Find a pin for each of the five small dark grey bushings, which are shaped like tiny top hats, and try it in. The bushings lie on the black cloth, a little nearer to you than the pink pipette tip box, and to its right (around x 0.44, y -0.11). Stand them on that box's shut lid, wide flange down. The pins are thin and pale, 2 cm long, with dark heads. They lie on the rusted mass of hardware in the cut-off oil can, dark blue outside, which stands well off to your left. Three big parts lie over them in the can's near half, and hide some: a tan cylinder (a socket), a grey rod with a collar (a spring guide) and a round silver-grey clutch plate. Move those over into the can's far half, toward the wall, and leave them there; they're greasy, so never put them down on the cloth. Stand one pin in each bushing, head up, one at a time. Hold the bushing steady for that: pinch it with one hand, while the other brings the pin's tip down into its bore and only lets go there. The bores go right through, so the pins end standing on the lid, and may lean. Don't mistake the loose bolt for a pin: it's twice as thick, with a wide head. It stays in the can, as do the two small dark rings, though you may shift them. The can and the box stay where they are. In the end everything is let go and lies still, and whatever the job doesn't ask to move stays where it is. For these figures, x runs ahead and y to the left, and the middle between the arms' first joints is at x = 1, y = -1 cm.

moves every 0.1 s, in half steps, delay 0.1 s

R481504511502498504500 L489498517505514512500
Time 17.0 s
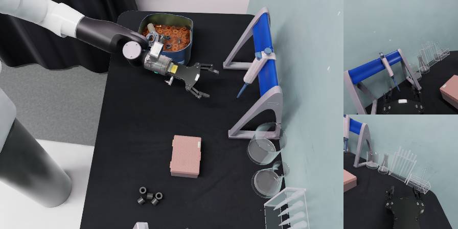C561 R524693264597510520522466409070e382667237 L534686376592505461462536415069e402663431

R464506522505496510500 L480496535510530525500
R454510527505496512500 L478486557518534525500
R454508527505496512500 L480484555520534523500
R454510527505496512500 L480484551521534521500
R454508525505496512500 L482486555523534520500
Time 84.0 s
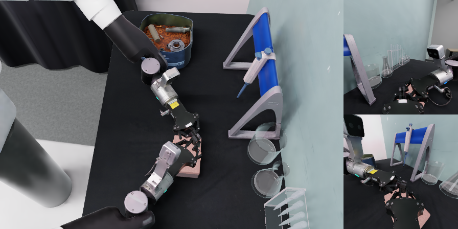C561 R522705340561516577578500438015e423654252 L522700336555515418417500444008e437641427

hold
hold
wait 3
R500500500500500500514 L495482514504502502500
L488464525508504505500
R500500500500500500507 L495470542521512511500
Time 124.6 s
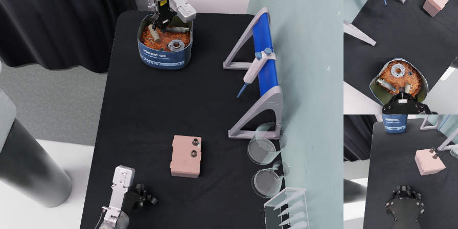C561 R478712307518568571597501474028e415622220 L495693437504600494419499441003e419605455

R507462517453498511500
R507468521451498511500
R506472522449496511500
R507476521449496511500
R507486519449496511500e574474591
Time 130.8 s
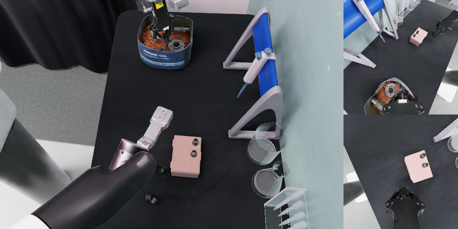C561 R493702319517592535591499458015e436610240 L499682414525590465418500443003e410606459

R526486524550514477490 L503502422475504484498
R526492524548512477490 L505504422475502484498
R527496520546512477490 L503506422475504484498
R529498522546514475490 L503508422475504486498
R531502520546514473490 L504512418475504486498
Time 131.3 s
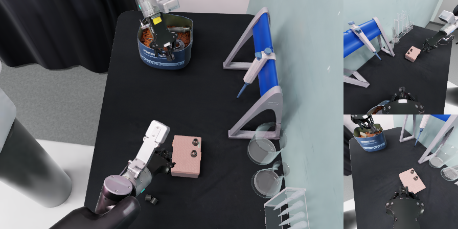C561 R501696327541562567585499448015e426622230 L503681394537574445416501445003e409608459

R527506522544512473490 L502516418475504486498
R527508522542512473490e480582523 L500518418475504486498
R522516526534510478490e490580535 L502518418475504488498
R520526525529510482490 L500518416475504488498
R520536525517506489490 L502518420477504486498
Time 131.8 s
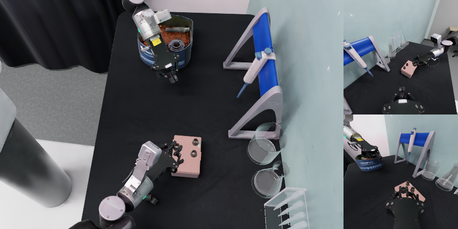C561 R509696333559523577580500439015e421639233 L505682373545553428415501447003e415613457

R516550525506502498490 L502520420477504488498e532548476
R509534517 L502522418475504488498e532556472
R501520508 L504522418475504488498
R500510502 L500528420479504491498
R500508504 L502528420481502489498
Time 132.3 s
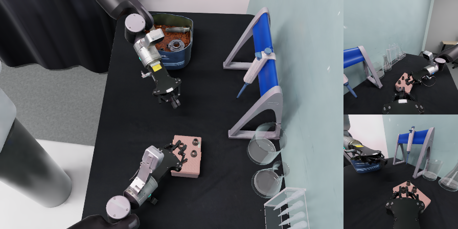C561 R512703336561517577578501438015e423647241 L507685354549530418414501449003e423624450

R498506504 L501530424481502491498
R498506504 L499534426482502493498
R498504504 L504532446490502495498
R498502504 L507528460
R498500504 L507516482
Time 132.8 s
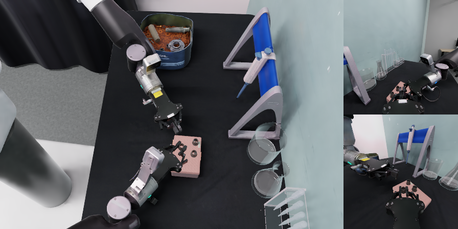C561 R512705336561517577578501438015e423647242 L509691337549516414413500450003e430635440

L501506490
L498504498
L496502498
L496502498
L496502498
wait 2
R500504500
R500506500
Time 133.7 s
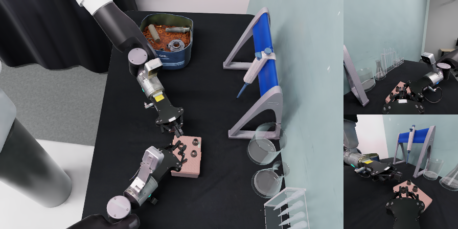C561 R512705336561517578579501438015e423647242 L509692336549516414413500450003e431636438

R500508500
R500500500
hold
hold
R504500496
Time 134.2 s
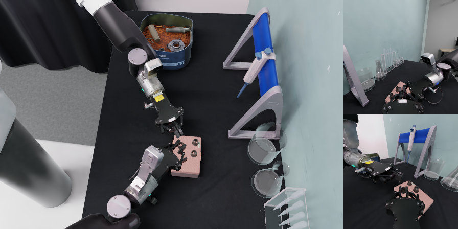C561 R511705337560517578579501439015e423648243 L509692336549515414413500450003e431636438

R504500496
R502500496 L502504498
R502500496 L504510494
L506512494
L506512494
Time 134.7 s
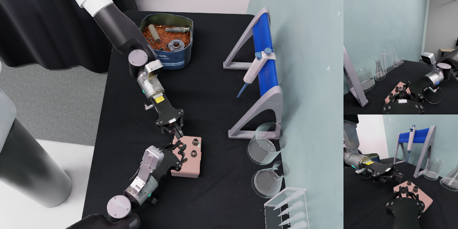C561 R511705337561517578579501438015e423648242 L510693335549515414413500450003e432637437

L506512494
L504510496
L504512496
L504514498
L504512498
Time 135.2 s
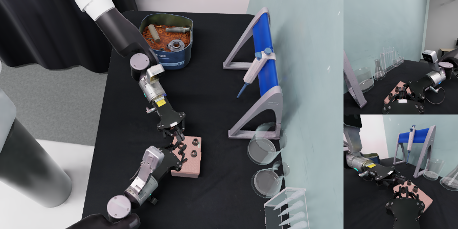C561 R512705337561517578579501438015e423648242 L511695333549515414413500450003e433639434

L502514500
L502516502
L500512502
L500512502
L500512502
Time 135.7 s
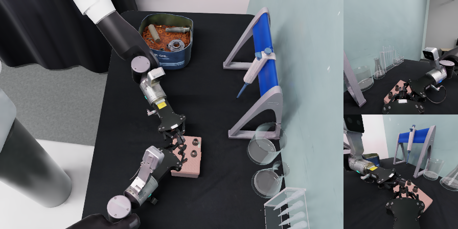C561 R512705337561517578579501438015e423648242 L511698333549515414413501450003e433640433

L500514502
L500514502
L500510502
L498508502
L500504502
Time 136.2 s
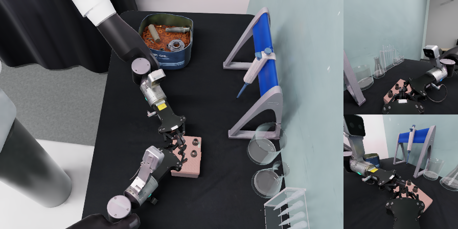C561 R512705337561517578579501438015e423648242 L511699333549515414413500450003e433641432

L500504502
L500504502
L500504502
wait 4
L500500500500500500514
L500500500500500500508
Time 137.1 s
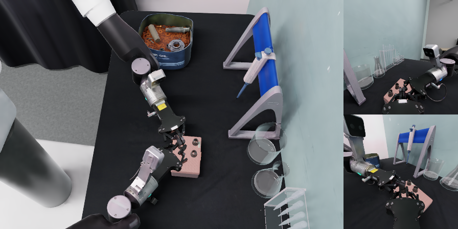C561 R512705337561517578579501438015e423648242 L511700333549515414413500450004e433641432

L500500500500500500505
hold
hold
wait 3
R500500500500500498514 L493476516
L486454531502500502500
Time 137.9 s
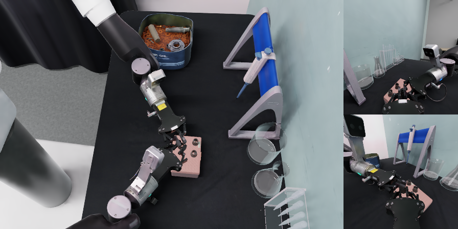C561 R512705337561517578579501438015e423647242 L510700333549516414413500451010e433640433

R498500502500500500507 L485442569514500507500
R498500504 L483444595523502512500
R489482491 L482446611527502512500
R480466477 L480452611527502512500
R478456464492490503500 L480462613529502514500
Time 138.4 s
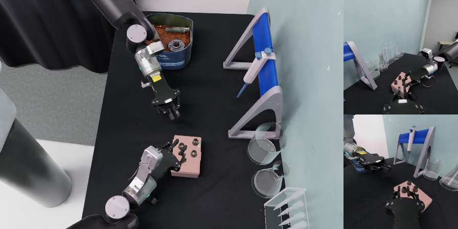C561 R510703335561517577579501438024e422646240 L505689353544534417412499452010e424625449

R477456460483480511500 L480468615531502514500
R485468457473472514500 L480476617535502514500
R487486459467466516500 L482480619535502514500
R491496459463464515500 L484480617535502514500
R493498457459462513500 L484480617535502514500
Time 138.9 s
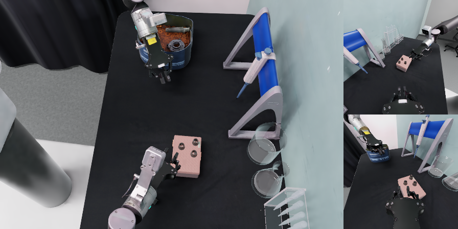C561 R503699326538541583591501458024e423632231 L498686382533564431411499455010e411612458

R493498459457462511500 L484482617535504514500
R493498463457462509500 L486484619535502514500
R493500463456460505500 L486488619537502513500
R492502465456460501500 L484490617537504513500
R492502467458458497500e533468542 L482492615537504515500
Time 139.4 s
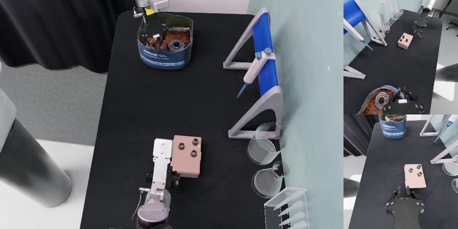C561 R499701316505573568600501492024e432619236 L491685411519587455409499459010e406607461

R490504467460458497500e531472544 L484494617539502515500
R492506469462458493500 L482498615539504513500
R490506469463456491500 L480502613539506515500
R490508471465454490500 L484510587535504512507
R490508473467452486500 L492516562529504510507
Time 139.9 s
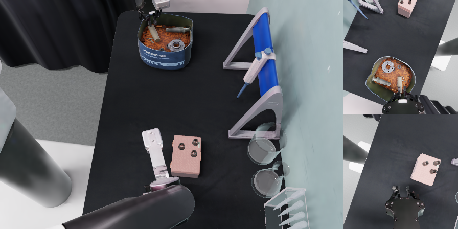C561 R496704306489592537595500530024e439611246 L485685440504599488407500463011e407606460

R490508475473450486500 L498526522523504510521
R490510477475448486500 L506532494518502507517
R491512479477446484500 L505522486510502503511
R491512483481446483500 L500510496
R491512481485446483500
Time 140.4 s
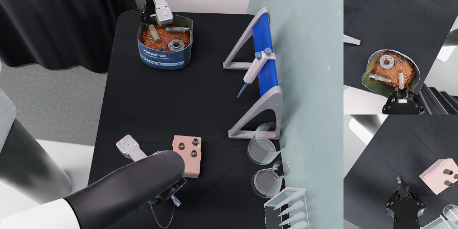C561 R494707299492599509572499569024e441605252 L485690444498600504406500465032e412607458

R489514481485444481500e496472498
R493508487491468489500e498480498
R494500496496492498500
hold
hold
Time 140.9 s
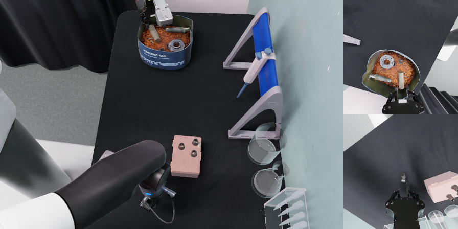C561 R492709296501600500550500587024e441601252 L485691444498600504406500465032e412607458

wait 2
L500506500
L500512500500498502500
L500512500
L502512500
L500514500502498500500
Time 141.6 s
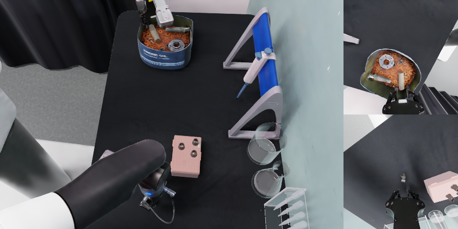C561 R492709296501600500550500587024e441601252 L485692445498600504407500464032e413607458

L500512498
L500512496
L500512498e506488496
L498512500e506486498
L504506502
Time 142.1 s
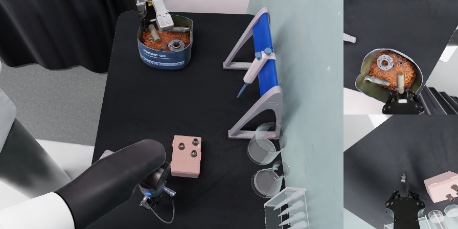C561 R492709296501600500550500587024e441601252 L484696445497600505407499463032e414607458

L506508498
L504508498
L500510498
L500512498
L500514498
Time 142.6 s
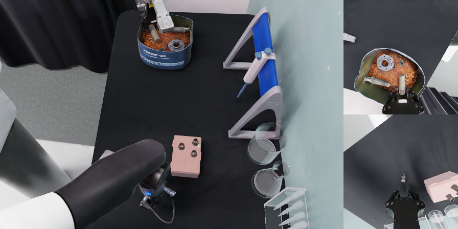C561 R492709296501600500550500587024e441601252 L485698445498600506407500463032e414606457

L500514500
L500508500
L500504498e504490498
Le504490498
L504496500
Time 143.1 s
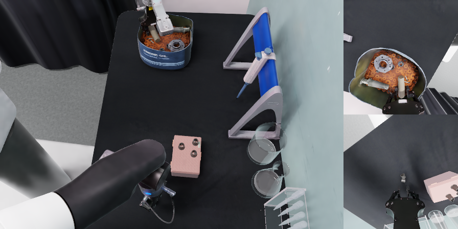C561 R492709296501600500550500587024e441601252 L484701445497600505407499463032e415606457

L504496500
L504498500
hold
hold
hold
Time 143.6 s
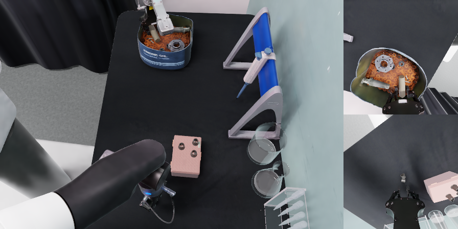C561 R492709296501600500550500587024e441602252 L485700445498600505407500463032e415605457

hold
R498518504502512500500 L500500500500500500469
R496538506502526500500 L500500500500500500469
R494546506500518502500 L500500500500500500480
R496540506 L500500500500500500480
R500530502 L500488498500500500480
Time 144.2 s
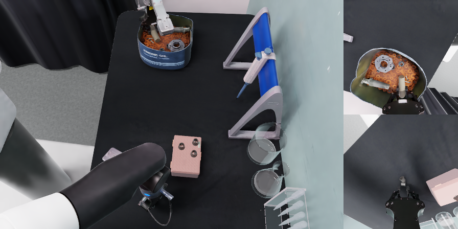C561 R492715297500600500559500580024e442605253 L485700445498600505407500463021e415605457

R500524500 L500478498
R500516500e498518496 L502464498
R500512500e498516494 L502454498
R498508500 L504466498
R500506498 L506486498e500484500
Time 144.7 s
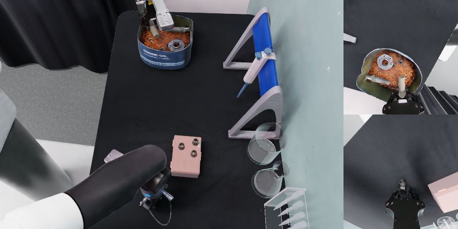C561 R492719297500600500559500581024e442609254 L485694444497600505407499464021e414604457

R500504498 L502498502e502486498
L502496502
hold
hold
hold
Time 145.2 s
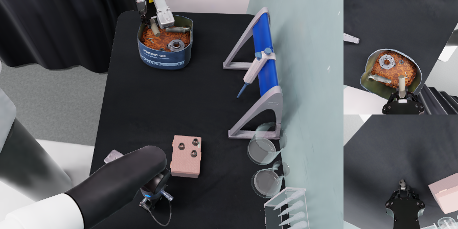C561 R492720297500600499559500581024e442609254 L485693444498600505407500464021e414602457

hold
hold
hold
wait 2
R500500500500500500476 L510500499500524500490
R500500500500500500476 L522500496500548500490
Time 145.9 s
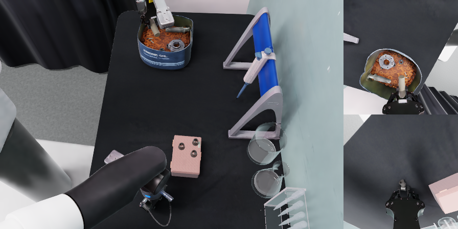C561 R492720297500600500559500580020e442609254 L485693444498600505406500467021e415602457

R500500500500500500484 L528500496500556500490
R500500500500500500484 L528500496500554500490
R500488500500500500484 L526500496500554500490
R500478500 L526500496500556500490
R502462500 L528502496500556500490
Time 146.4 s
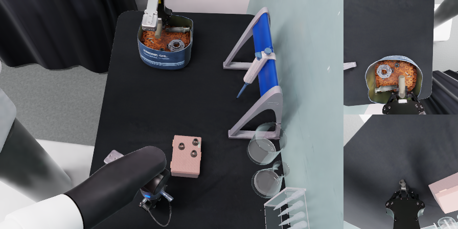C561 R492719297500600500559500581016e442609253 L492693443501600505401500515021e419601455

R502452500 L528502496500556500490e527484484
R502466500 L526504496502556500490e527484484
R502486500 L528498500502556500490
L530498496500556500490
L528500496500556500490
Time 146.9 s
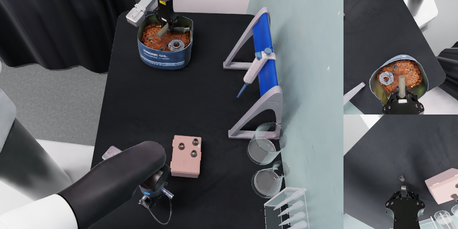C561 R492712297501600500559500581016e441605252 L499693442503600504422500562021e424599452

L526504496500556500490
L526504496500556500490
L524504496502554500490
L526502494500554500490
L523510492500546502490
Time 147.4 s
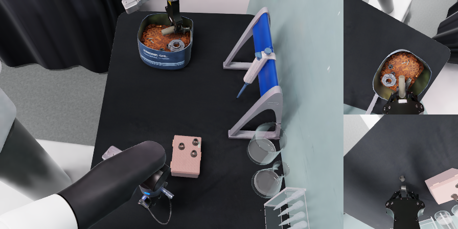C561 R492712297500600500559500581016e441605252 L505693441505600502463500593021e430599448

L519520493500536502490
L508516495500520502490
L500508498
hold
hold
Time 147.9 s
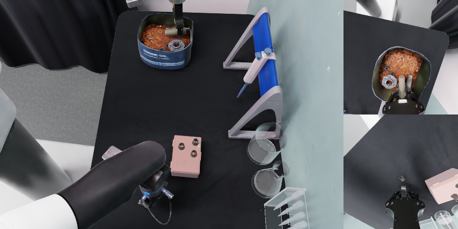C561 R492712297500600500559500580016e441605252 L508695440505600501483500599021e433601445

hold
L502504498
L502508498
L500512498
L500512498
L500512498
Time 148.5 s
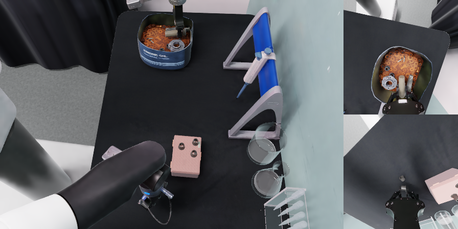C561 R492712297500600500559500580016e441605252 L508697440504600501483500599021e434602445

L502512498
L502512500e507490492
L502512500e509490493
L502508504
L502510502
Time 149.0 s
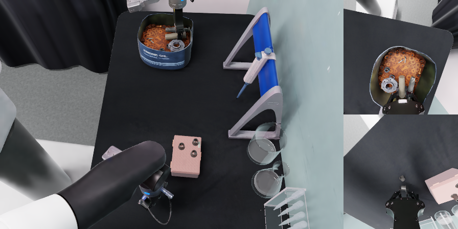C561 R492712297500600500559500580016e441605252 L509700439504600500483500599021e435602443

L500512502
L500500500
L500500500
L500500500
L498500500
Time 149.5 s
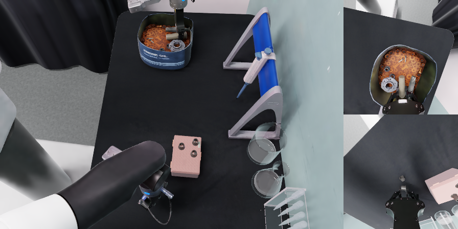C561 R492712297500600500559500580016e441605252 L509700439505600501483500599021e436602443

L498500500500500500514
L498500500500500500507
L500500502500500500505
hold
hold
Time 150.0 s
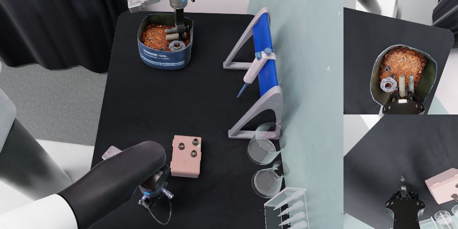C561 R492712297500600500559500580016e441605252 L510700439505600501483500599028e436602443

hold
hold
hold
hold
hold
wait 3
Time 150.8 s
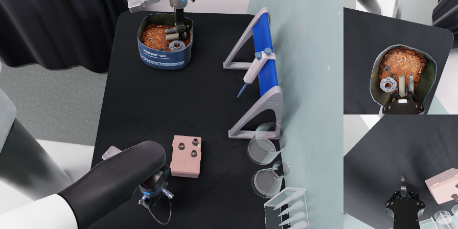C561 R492712297500600500559500580016e441605251 L510700439505600501483500599028e436601443

R500500496502524500490 L492468497500506500500
R500500494502548500490 L488436497500510500500
R501500492500556500490 L483444491498528500500
R499502492500556500490 L473472484496546500500
R498502494502556500490 L461492477496552502492
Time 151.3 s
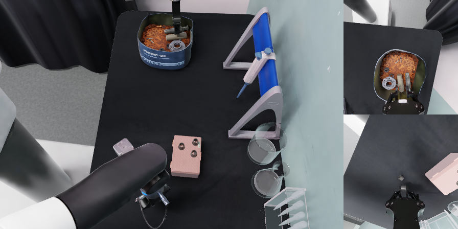C561 R492712296501600499582500557016e441606250 L506692439504600501499499600028e432598446

R499504492502556502490 L460496475496552504492e475484516
R500502494502556500490 L460496475498554504491e479476511
R503502492502556500490 L459494481500554502495
R501502492502556500490 L459494479500554502494
R501504492500556500490 L459494479500554502500
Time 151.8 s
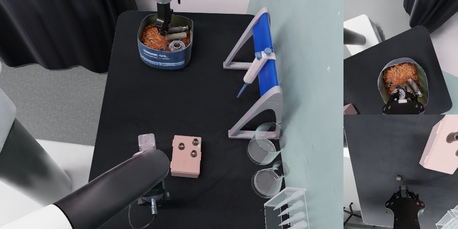C561 R492712294500600500600500509016e440609248 L495692435500600500546500589017e426595450

R501504492500556500490 L459496479500554502494
R500502494502556500490 L459496481502554502500
R503502492502558500490 L477494486500532500500e479512515
R503504492502558500490 L495494492498508500500e485524513
R501506492502556500490 L501498492
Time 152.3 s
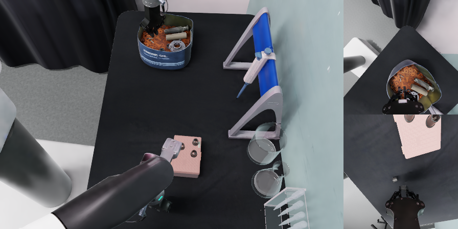C561 R493712292500600500591500459016e438615245 L487692433499600503576499565010e421592453

R499506492502554500490 L500500494
R501504488500552500490 L502498496
R507502482496556500490 L502498496
R507504482496558500490e504488502 L502496496
R505508484496556500490 L502498498
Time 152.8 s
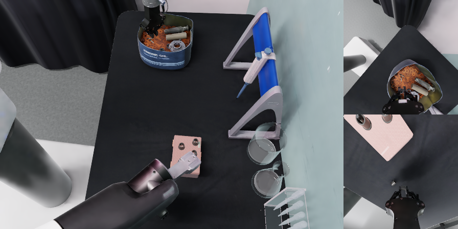C561 R492713291500600502564502423016e438615245 L487692432498600502575500566010e420594454

R503520486496542500490
R501532492500524500490e507494511
R500530494500510500490e509484515
R503520492
R504510496498500498508
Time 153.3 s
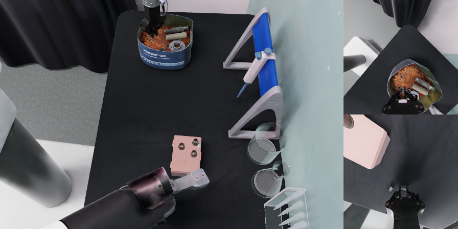C561 R493718290500600501543501410016e439614246 L487692432499600502576500566010e420594454

R502508498
R500504500500500500514e505486510
R500504500500500500512e505486508
R504498496498500500508
R504500498
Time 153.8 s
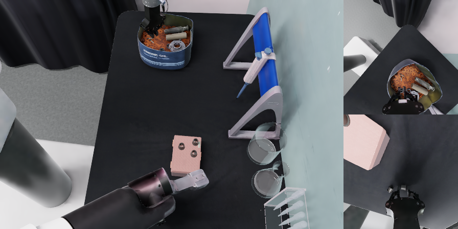C561 R493719290500600500543500410027e440613248 L487692432499600501576500566010e420594454

hold
hold
hold
hold
hold
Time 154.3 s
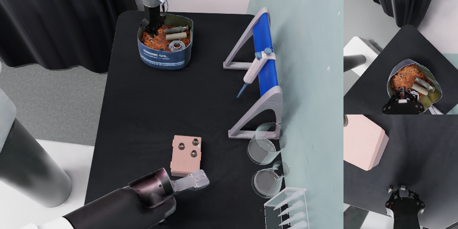C561 R493719289500600500543500410028e440613248 L487692432499600501575500566010e420595454

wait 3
R498468500500494500500 L496524504
R498438500500488502500 L489548507500496500500
R502446500498472504500 L487552509
R504472502496458504500e512466525 L492544505
R497492508493452508500e517464543 L498530502
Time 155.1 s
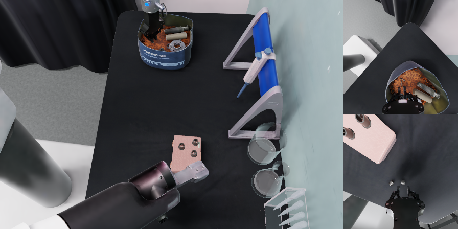C561 R493711290497600499556501417028e440608248 L486699433499600501574500567010e421597454

R502492500490448505500 L498522502
R500496500490448505500 L500514502e500516502
R498498500490448505500 L500510500e498516502
R500498502488448503500 L496508500
R500498502488448503500 L496506504
